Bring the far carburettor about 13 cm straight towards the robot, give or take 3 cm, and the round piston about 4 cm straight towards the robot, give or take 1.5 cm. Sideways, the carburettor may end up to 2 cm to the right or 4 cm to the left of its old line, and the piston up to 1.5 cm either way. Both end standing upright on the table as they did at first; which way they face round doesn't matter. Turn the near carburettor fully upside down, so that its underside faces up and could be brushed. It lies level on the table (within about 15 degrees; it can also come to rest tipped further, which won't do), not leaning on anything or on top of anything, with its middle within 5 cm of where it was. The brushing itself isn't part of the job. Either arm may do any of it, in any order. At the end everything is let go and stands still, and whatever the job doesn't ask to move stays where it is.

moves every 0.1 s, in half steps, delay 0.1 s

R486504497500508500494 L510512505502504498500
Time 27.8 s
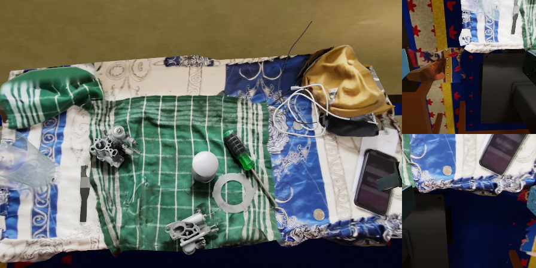C568 R600655292497600505600502507094e631618249 L400618291502600500600498503094e368585253

R470508494498516502494 L528520510502510496500
R438518491498530506493 L547542519504520496500e498514498
R415526485498544506495e460518504 L565562528508528494500e502524496
R397528480498550508493e450516503 L580574530510530493500
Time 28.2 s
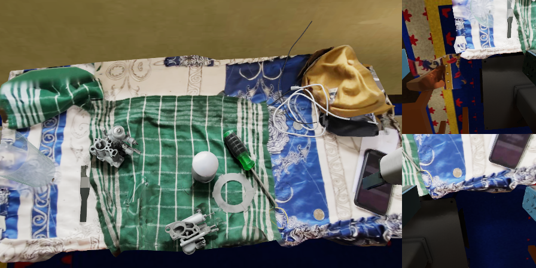C568 R591658291496600504599504487086e625621249 L406626295505600504600496493094e369588253

R389528480496552508494 L586580535511530491500
R385530480496552508493 L588582537510532493495
R381528478496550508495 L590582537512532495495
R383528478494550508493e418516492 L590582535512532495500
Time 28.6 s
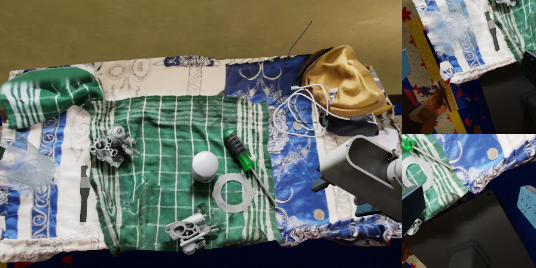C568 R567664287493600505585509448077e610627248 L423643303511599511595493470091e374598252

R383528480494550506495e424512490 L588580535512532495500
R385528480494550506493 L586582535514532495500
R383526480494552508494 L586584535516532495500
R385532478494554508492 L580588534514530497494
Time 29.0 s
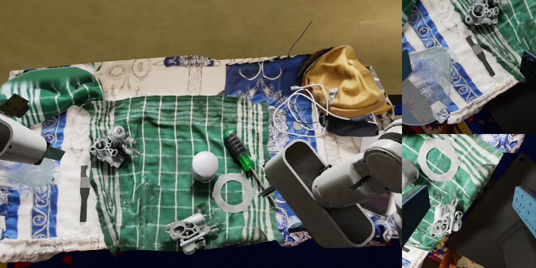C568 R540672282489599504551509415068e588631242 L442664312518596520583496445090e383608250

R385534478492556508493 L576592532514530497494
R387538478490560507488 L567588528510522497500e555546483
R389542478490564507490 L555582525506514498500e561540485
R405548481492552508495e448496469 L541558516502508498500
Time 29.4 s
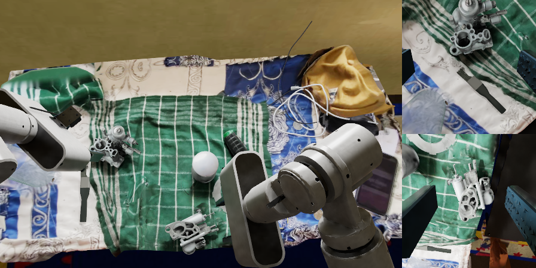C568 R519680278486599504512505401055e572633234 L453682319522595524574500432085e391616248

R421550484492538506500e469494482 L528534510
R450538491496520502500 L516514503
R468526494498506502500 L510500499
R484512497 L508496498e508510494
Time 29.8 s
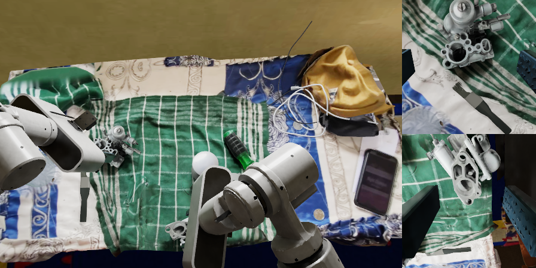C568 R505689276483599503487501401052e564632229 L457689321522594524572501431085e397618247

R496500500e508498508 L510496499e510510495
Re509498511 L512498497
L508496496
L504498498
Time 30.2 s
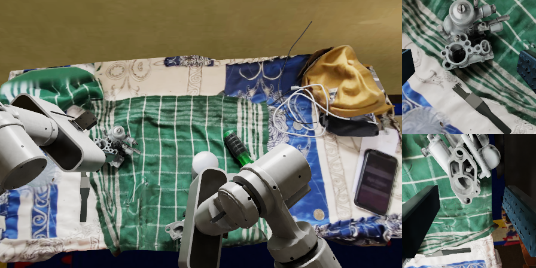C568 R503690276483599503486500401052e564632230 L457689321522594525572501431085e398619247

hold
hold
hold
hold
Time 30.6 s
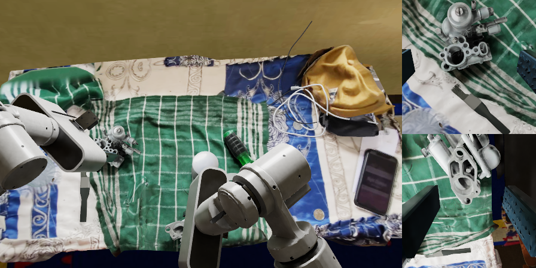C568 R504690276483599503486500401052e564632230 L458688321523594525572501431085e398619247

hold
R494508502 L500508500
R490514503 L498518502
R484526507502502500500 L498536502502502500500
R477540509e503490514 L498550504
R480546507e507490518 L502558506
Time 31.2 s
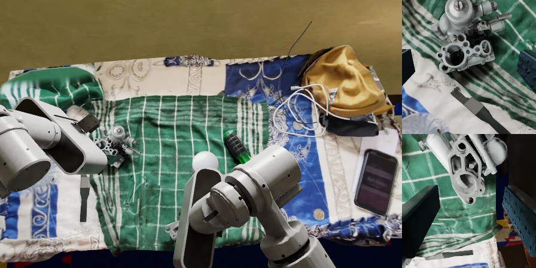C568 R499696276483598503485501401052e563631230 L457696321523594525571501430085e399620246

R486548507 L508558508500502500500
R490540503 L510546509
R494532502 L510534509
R496520502e507494514 L508520506
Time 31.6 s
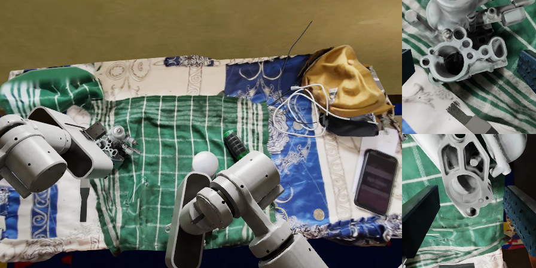C568 R498704278483599504485501401052e563630232 L458706323523594524571501429085e403621245

R498510500e511492517 L504508504
R500502502500500500460 L502504502500500498460
R502500500500502500460 L500500500500500500460
R500500500500500500460 L500500500500500500460
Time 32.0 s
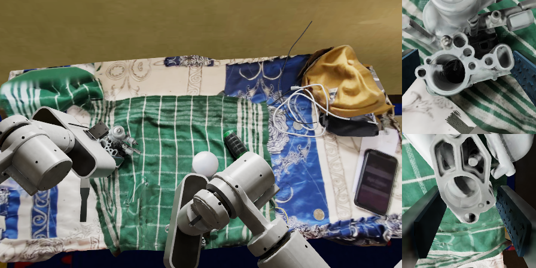C568 R497706278483598503485501401039e564630233 L459708324524594525570501429069e405621246

R500502500500500498463 L500500500500500500460
R500500500500500500463 L500500500500500500460
R500500500500500500463 L500500500500500500460
hold
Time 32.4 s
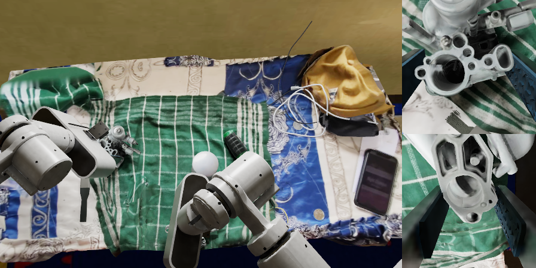C568 R497706278483599503485501401037e564629234 L459708324524594525571501429064e405621246

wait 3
R500494500 L500494496500504500490
R500488500 L500488492500508500490
R504466498 L502482472498522502490
R506446498 L503476452498536502490
R512436499e521492525 L504482428498546500490
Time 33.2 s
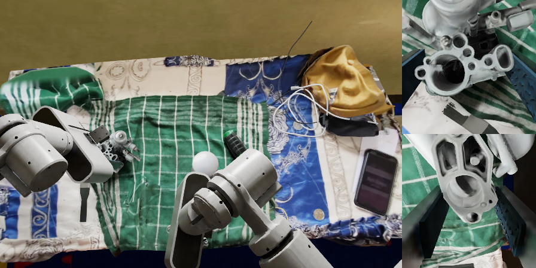C568 R498700277484599503485501401037e565629235 L460703317527594520557501418064e401622245

R516430497e524490529 L503490410498552502490
R514448499 L503504412500552500490
R510468499 L504514420500550498490e476530471
R506486498 L501520444498536498490e495528474
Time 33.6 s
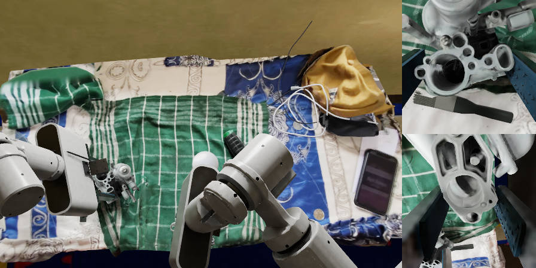C568 R500689277484599503485501401037e568628238 L461703301531595509524501403064e393625242

L502522466500524498490
L503514484500512498490
L500510494
Re508496508
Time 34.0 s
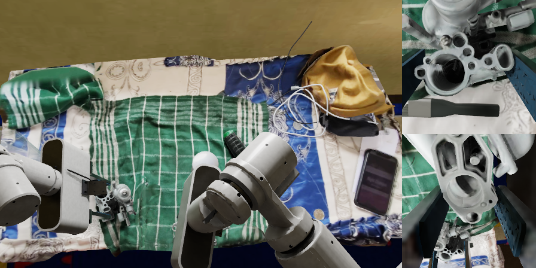C568 R501688277484599503485501401037e569628238 L461707294533594503509500400064e392628238

Re508496508 Le506506494
Le506506496
hold
hold
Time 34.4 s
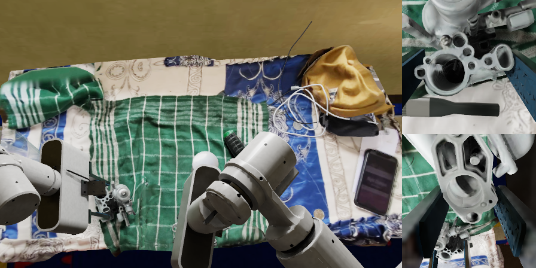C568 R501688276484599503485501401037e569627239 L460708294533594503509500400064e392629238

hold
L500498502500500500522
R500498500 L500498500500500500522
R500496500502492508490 L498492500500500500517
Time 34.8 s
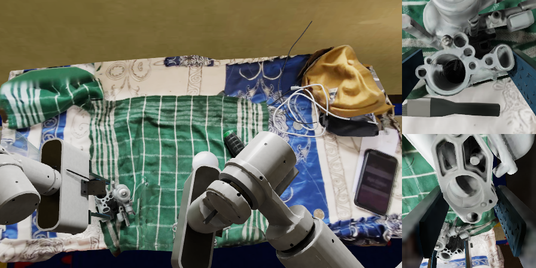C568 R501688276484599503485501401037e570628239 L461707294534594503509500400074e392629238

R498492502503484514490 L494484500
R500486502509470527490 L494460494500500500495
R500478502516458539490 L495438490500500500495
R504474502524454545490 L507422480498490492492e483506489
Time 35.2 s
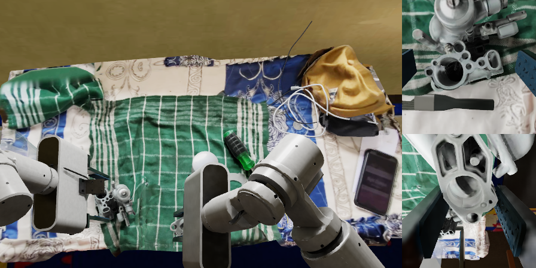C568 R500684277463593504508508401037e583633237 L461699293534594503509500400081e390629237

R506474502527450550490 L517414473497480484493e481516479
R508476504531454550490 L524426471490466471493
R508474506533460550490 L527434473482452459495
R506476504534466546490 L529446474475446451494
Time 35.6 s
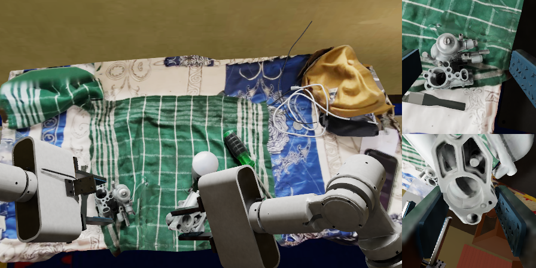C568 R500679277433574505533536413037e602640231 L466683288549587507529491405072e386633231

R506478502534470542490 L531452478471444446495
R506480502534476538490 L531460478465450444493
R506478504534480538490 L531464480461454442495
R506478504534482538490 L531468482457458442494
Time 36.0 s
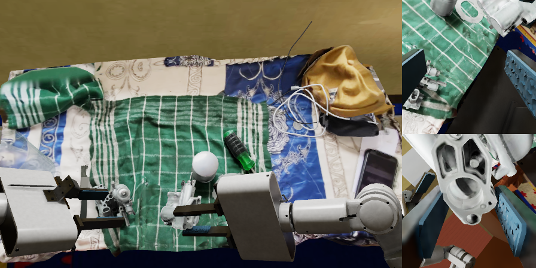C568 R501674278412548504535569437037e612645222 L471673284576563514553452430064e385644214

R504480504534486536490 L533472484453464439495
R504480504534490536490 L531476488449470439493
R504476504536492538490 L527480489449474439495
R502478502534494536490 L522484495451482441500
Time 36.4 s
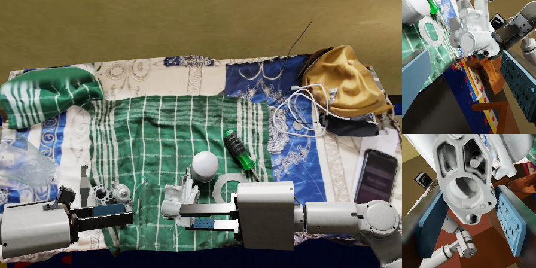C568 R503670279402521504518591464037e609648216 L478667281593530520535412468057e391651199

R502478502532496534490 L520488497455488445500
R502484502523498523490 L514492501468492462500
R500488502511498513490 L508494500481498477500
R500494500506498506490 L504496500493500490500
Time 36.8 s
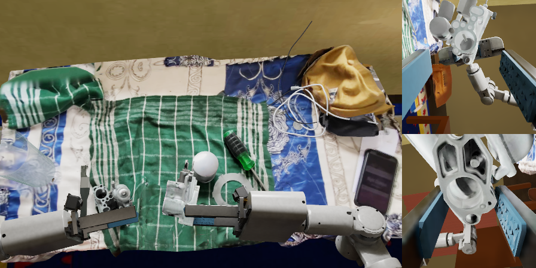C568 R503667280400500503500599484037e602649216 L482665280597503524504400497056e398653194

L500498500
hold
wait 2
L510500501500500500495
L516500503498500500495
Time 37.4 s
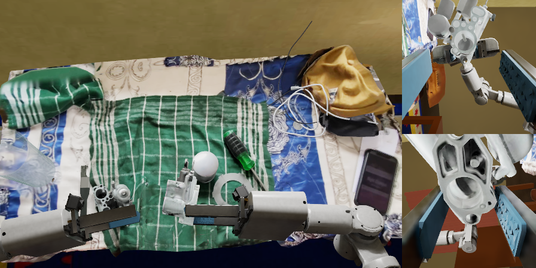C568 R503666280400498502498599485037e601649216 L482665280597501524501400499055e399652195

L532502506
L546504508
L550502509
L549500511
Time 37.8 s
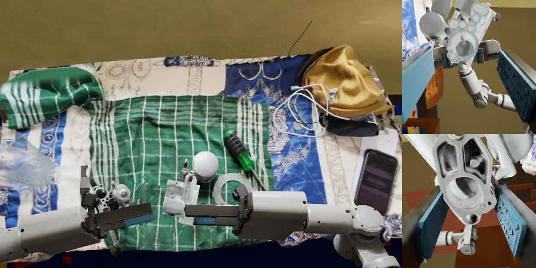C568 R503666280400498502498599485037e601649216 L490665282597500524500400500052e403652196

L540500510e503498512
L532498508e493498510
L518498503
L508500502
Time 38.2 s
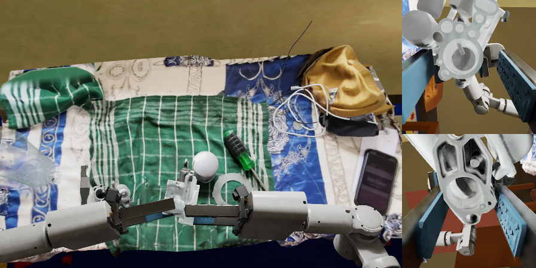C568 R503666280400498502498599485037e601648216 L498665283597500524500400500052e406652199

L504500502500498500460
L502500500500498500460
L500500498498500500460e490500501
L500500500498500500468e488500503
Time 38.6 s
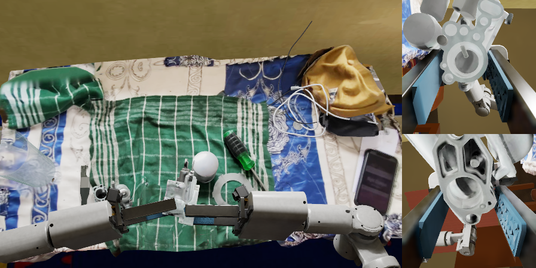C568 R503666280400498502498599485037e601648216 L499666284597501525501400500033e406652199

L500500500500500500468
L500500500500500500468
hold
hold
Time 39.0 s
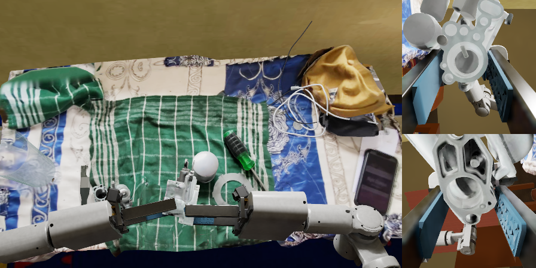C568 R503666280400498502498599485037e601648216 L498666284597501525501400500033e405652199

hold
hold
R500500500500500500522
R502500500500500500522
R510500501500500500517
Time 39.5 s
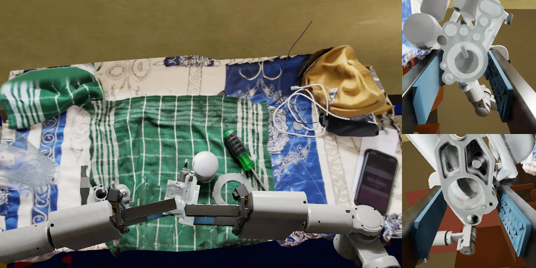C568 R503666280400498502498599486047e602649216 L499666284597501525501400501033e404652199

R518500499
R542502500504502494500 L500502500502502502490e480498507
R560504501509504490500 L500504498506502504490e475498509
R574512504517506479505 L500514498519504521490
